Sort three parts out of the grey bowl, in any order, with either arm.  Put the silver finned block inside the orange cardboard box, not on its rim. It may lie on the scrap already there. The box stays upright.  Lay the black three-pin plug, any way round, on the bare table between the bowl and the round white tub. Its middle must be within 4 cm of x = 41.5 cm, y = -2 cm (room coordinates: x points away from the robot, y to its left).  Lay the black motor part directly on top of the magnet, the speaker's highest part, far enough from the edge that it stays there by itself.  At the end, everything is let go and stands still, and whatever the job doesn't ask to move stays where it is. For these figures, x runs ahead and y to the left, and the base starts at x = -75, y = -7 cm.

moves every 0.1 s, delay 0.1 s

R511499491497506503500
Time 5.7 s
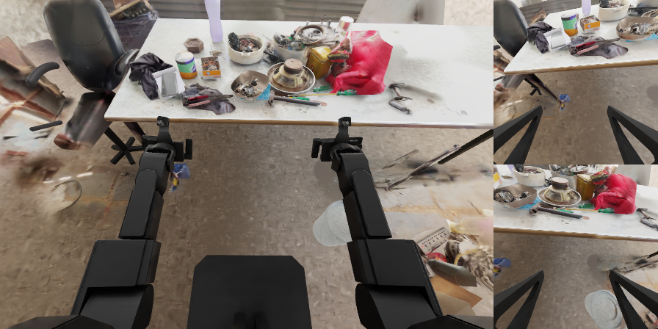C560 R574629350508552585599489497099e579606232 L438629349490552585599515503099e434606231

R524496484494513506500
R532490479494516508500
R527490477494516509500
R514492486498510505500
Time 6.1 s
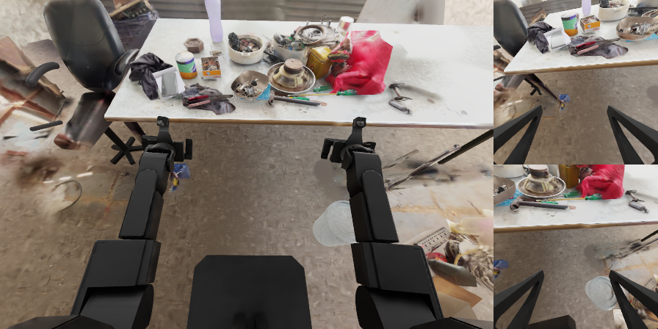C560 R584628344518562576598494482099e579607230 L438629349490552585599515503099e434606231

R515492487498510505500
R522495480494514508500
R518494486498511505500
R517493487498510505500
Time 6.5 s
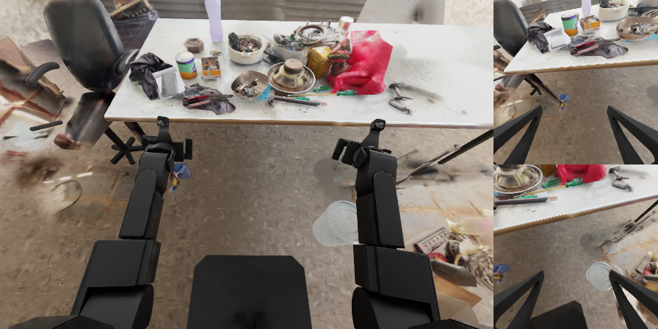C560 R591627337524569568594499467099e577607228 L438629349490552585599515503099e434606231

R521496480494514508500
R518494486497511505500
R518492488498510504500
R522493482495514507500
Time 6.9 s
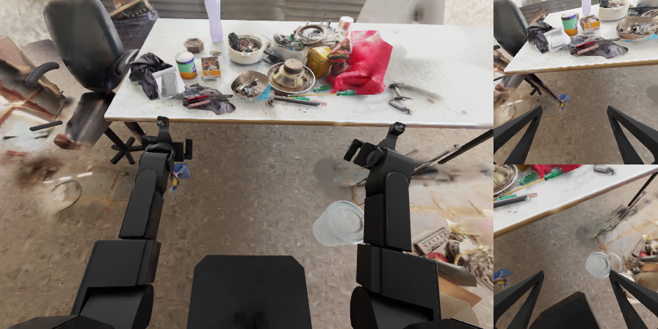C560 R598626331528576559588504453099e576608227 L438629349490552585599515503099e434606231

R519492488498511504500
R519491489498510504500
R523492483494514506500
R522490490498511503500
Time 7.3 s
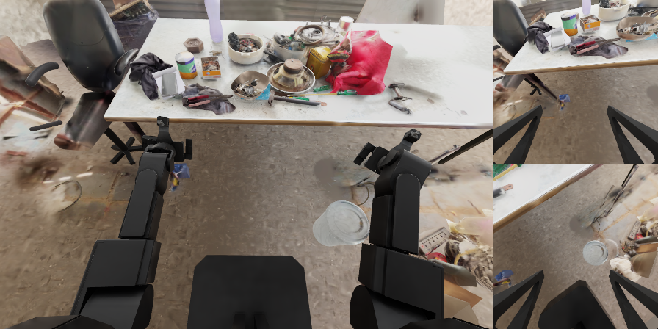C560 R605627322529584546579505440099e575608227 L438629349490552585599515503099e434606231

R522487493499510503500
R526490484495514506500
R525488491498511502500
R528487492498511502500
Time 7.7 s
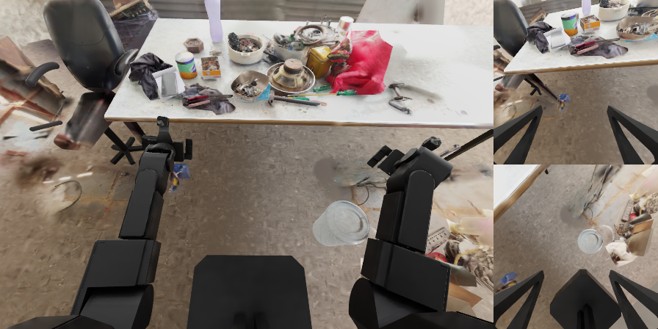C560 R611626315528590534569506428099e576607229 L438629349490552585599515503099e434606231

R529490484495515505500
R527490490497511502500
R526490492497509502500
R522496487495511504500
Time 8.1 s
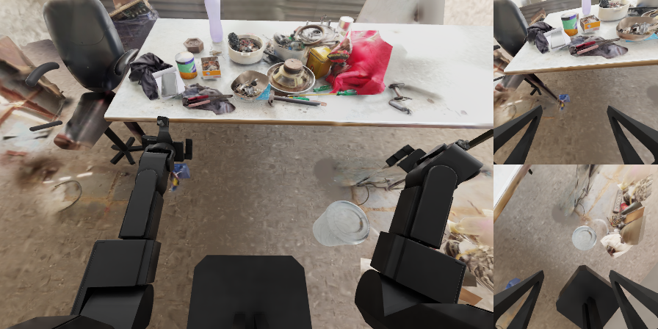C560 R622621309532592524559501419099e576606233 L438629349490552585599515503099e434606231

R507502493501515512500e428494565
R499506498500508508500e463493539
R507504494499507506500
R510501493497506503500
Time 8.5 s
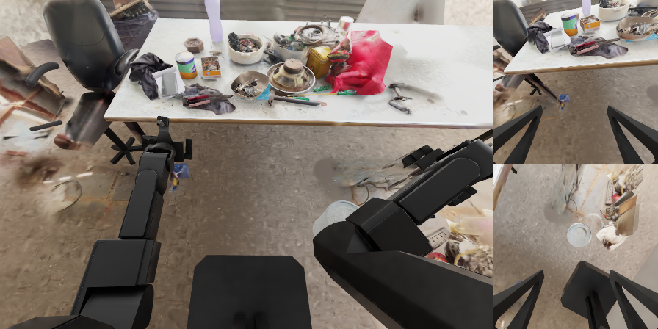C560 R627620306528594517547502412099e557605251 L438629349490552585599515503099e434606231

R509502494498507504500
R504500501499504504500e489490527
R501503500500504505500
R500504500500504504500
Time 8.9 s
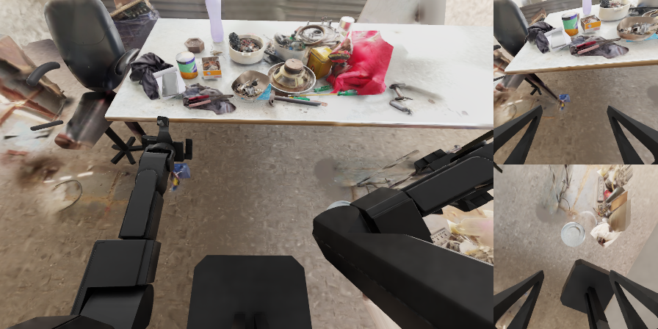C560 R632619302527596512540500409099e555603258 L438629349490552585599515503099e434606231

R501503498498503503500
R502503499498503503500e494490521
R500501504501503503500
R496503506501501503500
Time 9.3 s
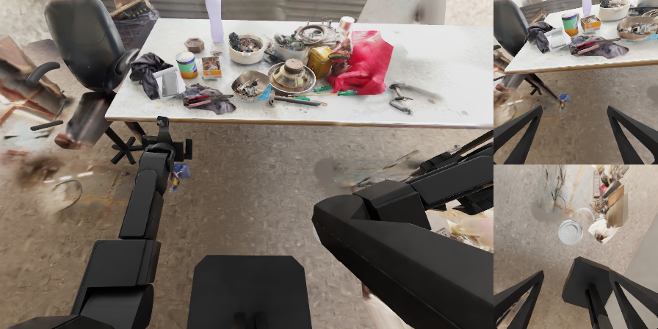C560 R634619300525596508536498407099e554600263 L438629349490552585599515503099e434606231

R495505503
R495505503
R496505503e495497506
R496504503
R495503505
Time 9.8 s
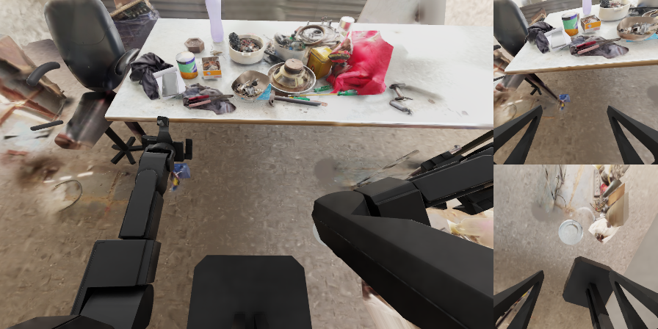C560 R634619299524597508535498406099e554600264 L438629349490552585599515503099e434606231

R496502505
R498502503
hold
hold
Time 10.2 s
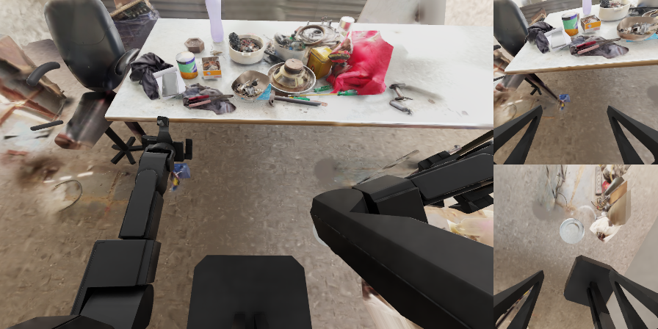C560 R633620301523597508536499407099e553599265 L438629349490552585599515503099e434606231

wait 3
B505502502
B509503504
B514505506
B518507507
B519507507
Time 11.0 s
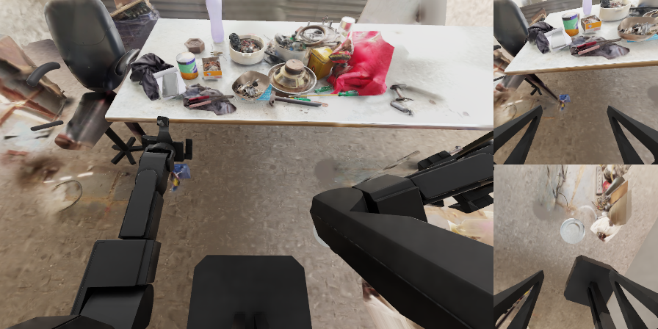C560 R631622297523597508534499406099e550601263 L437632348492552585599515501099e431609230

B520508508
B520508508
B520507508
B519507508
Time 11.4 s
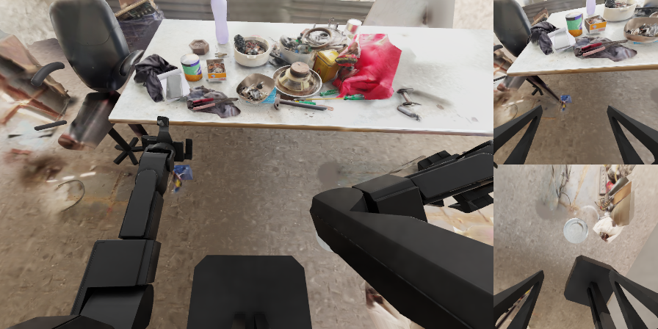C559 R633618303523597508535499406099e553597269 L439628353491552585599515502099e434605235

B519507507
B519507507
B519508507
B520508508
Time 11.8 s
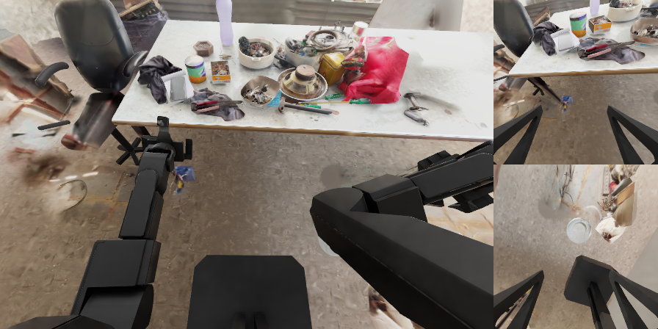C560 R632620300523597508535499406099e551599266 L438629350491552585599515501099e432606232

B520508508
B520507508
B520507507
B520507507
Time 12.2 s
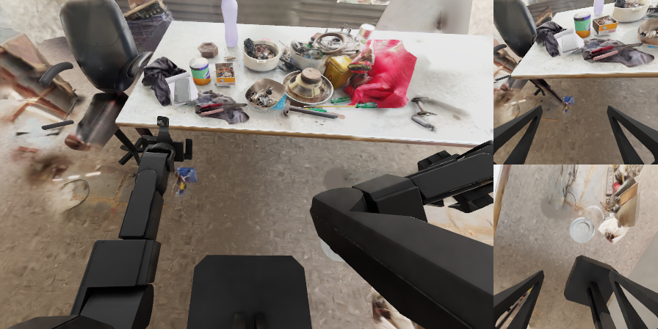C560 R627621298523597508535499406099e546600263 L433630348491552585599515502099e427607230

B519507507
B519507507
B519507508
B519507508
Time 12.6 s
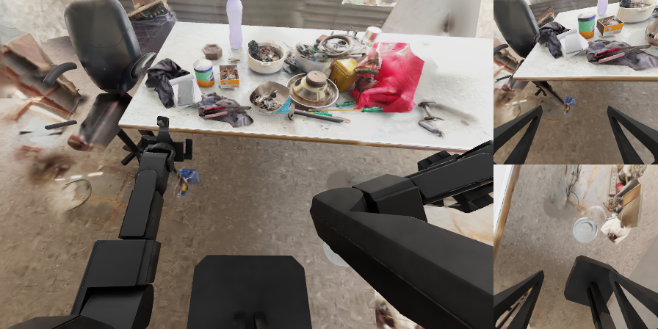C560 R632618301523597508535499406099e551597266 L437627350491552585599515502099e433604232

B520508508
B520508508
B520508507
B520508507
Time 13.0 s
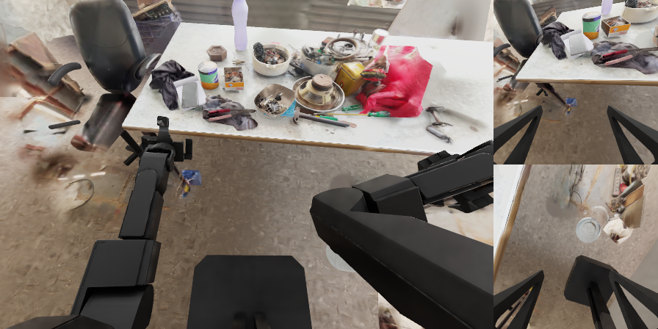C560 R633620303523597508536499407099e553599268 L438629351490552585599515503099e434606233

B520507507
B519507507
B519507508
B519507508
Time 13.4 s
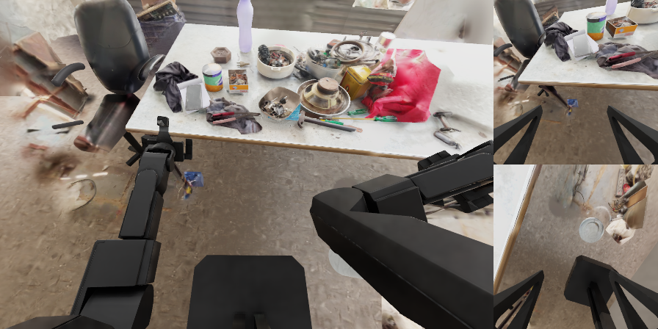C560 R638621304523597508534499406099e557600270 L443630354491552585599515501099e438607236

B520507508
B520507508
B520507507
B520507507
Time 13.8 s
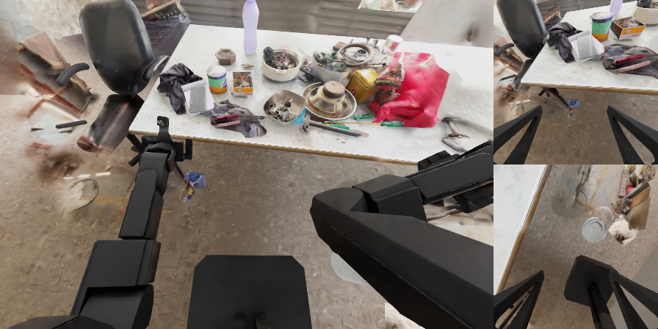C560 R635622300523597508535499406099e554602265 L440632348490552585599515502099e435609230

B520508507
B519508507
B519508508
B519507508
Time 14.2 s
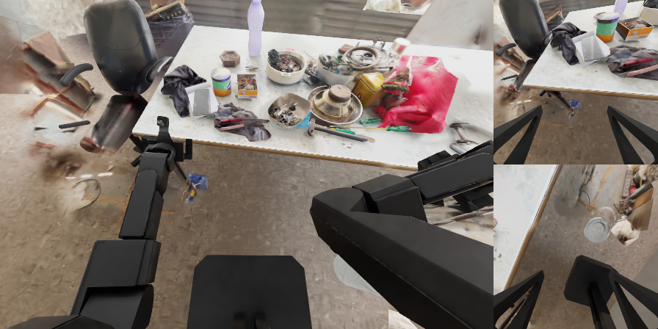C560 R630621304523597508535499406099e549600269 L435630353490552585599515502099e431607235

B520507508
B520507507
B520507507
B520507507
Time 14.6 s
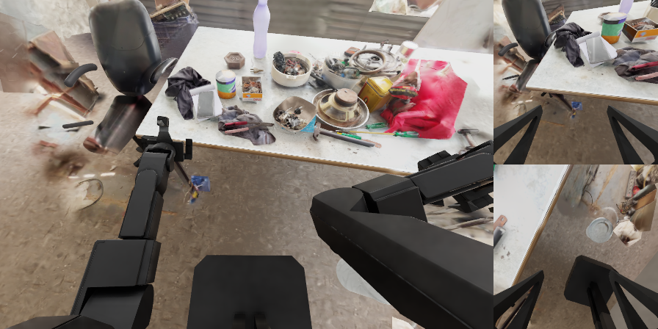C559 R631618301523597508534499406099e550597266 L437628351491552585599515501099e431605233

B520507508
B519507508
B519507508
B519507508
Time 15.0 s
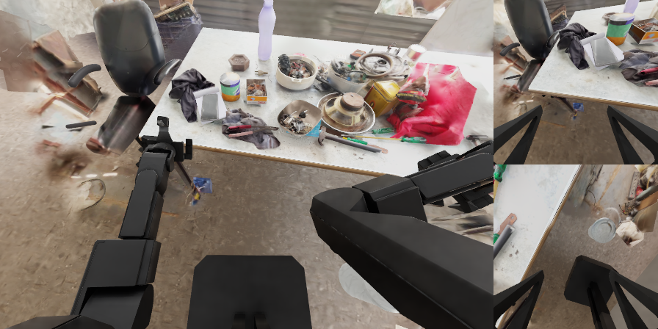C560 R634621302523597508536499407099e554600266 L439630348489552585599515503099e436607230

B520507507
B520507507
B520508507
B520508507
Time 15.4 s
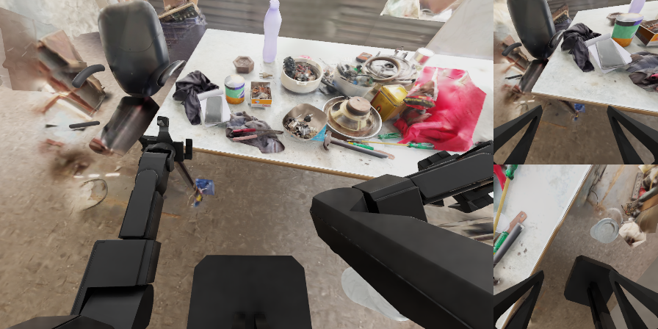C559 R634618303523597508535499406099e554597269 L439628352490552585599515502099e435605234

B520508508
B520507508
B519507508
B519507508
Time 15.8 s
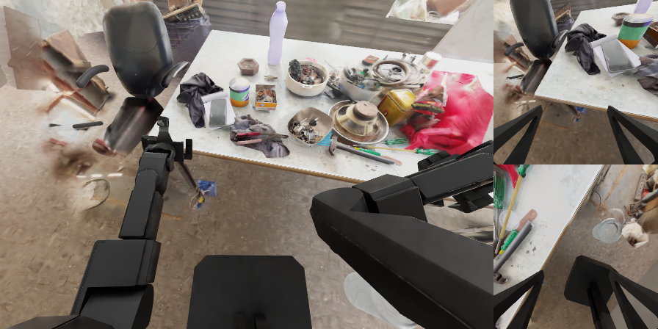C560 R629619302523597508535499406099e549598267 L435628351491552585599515502099e430606233

B519507507
B519507507
B520507507
B520507508
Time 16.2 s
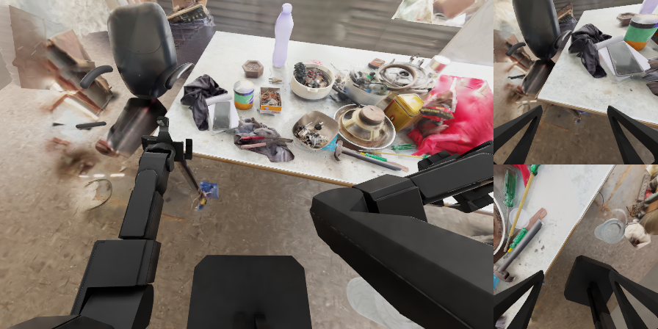C559 R632619304523597508535499406099e551599269 L437629353491552585599515502099e433606235

B520507508
B520507508
B520507508
B520507507
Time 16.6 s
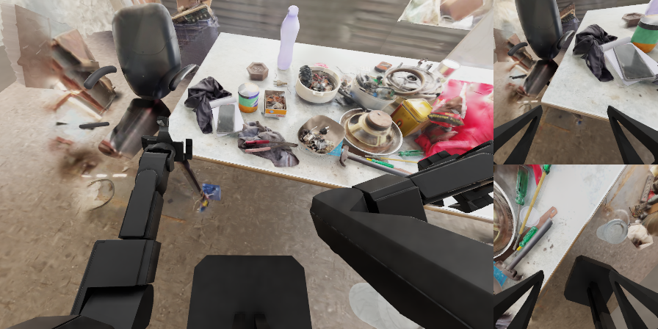C560 R632619305523597508535499406099e552598270 L438629354490552585599515502099e433606236

B520507507
B520507507
B519507507
B519508508
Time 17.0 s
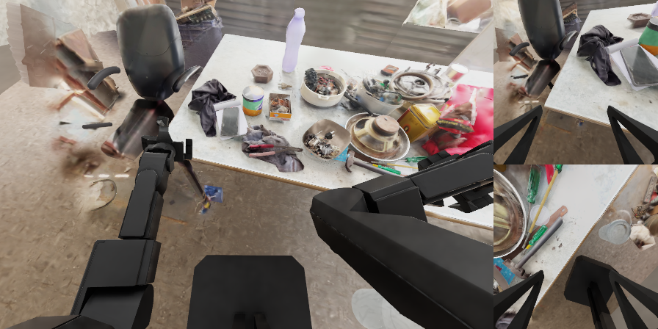C561 R637622302523597508535499406099e557601268 L443631352491552585599515502099e438608234

B519508508
B519507508
B520507508
B520507507
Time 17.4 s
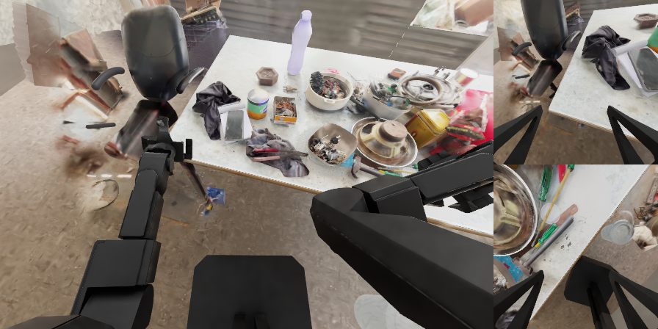C560 R628619301523597508535499406099e547598266 L433628350491552585599515502099e428605232

B520507507
B520507507
B520507508
B520507508
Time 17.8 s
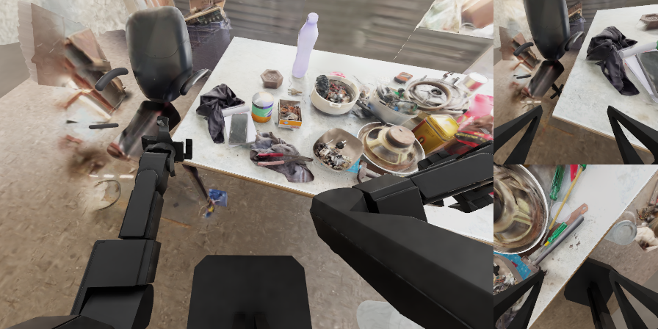C560 R631620301523597508535499406099e551599266 L436629350490552585599515502099e432607232

B520507508
B520507508
B519507507
B519507507
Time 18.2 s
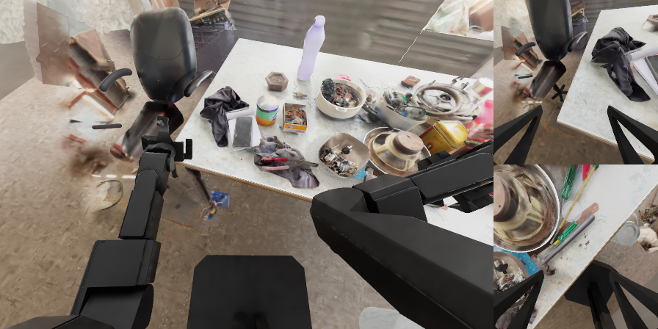C560 R630622302523597508535499406099e550601267 L436631351490552585599515502099e431608233

B519507507
B520507508
B520507508
B520507508
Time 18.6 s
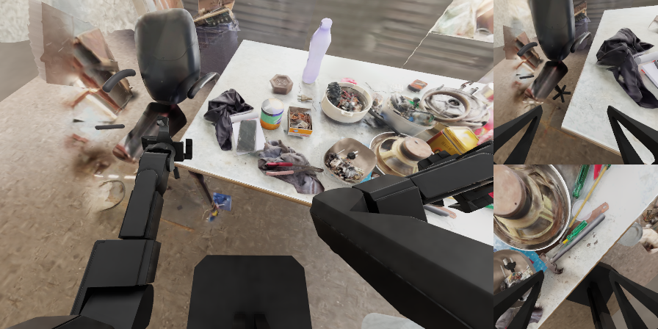C560 R636621300523597508536499407099e556601264 L441631347490552585599515503099e437608229

B520507507
B520507507
B520507508
B520507508
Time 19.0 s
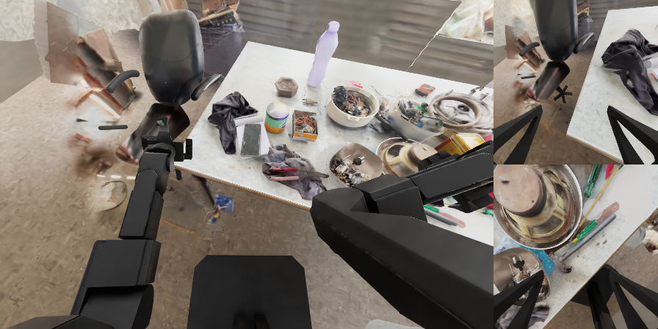C560 R635621303523597508534499406099e554600269 L441630354492552585599515501099e435607236

B519507508
B519507507
B519507507
B520507507
